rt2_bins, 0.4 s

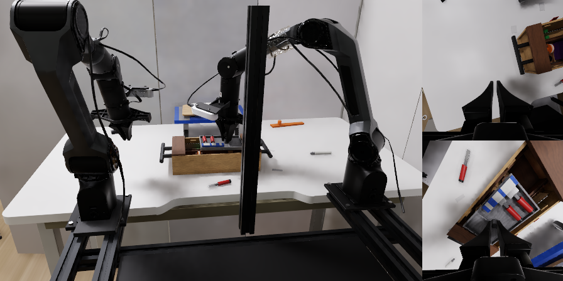R 266 -22 91, 3 3 -100, 72 69 5, 11. L 227 271 131, 33 -9 -94, -25 -97 0, 6. Camera -617 126 475, 91 -10 -40, -11 -99 0

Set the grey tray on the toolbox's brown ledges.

0 129 126 116 122 132 128 255 128 128 128 128 128 128 240
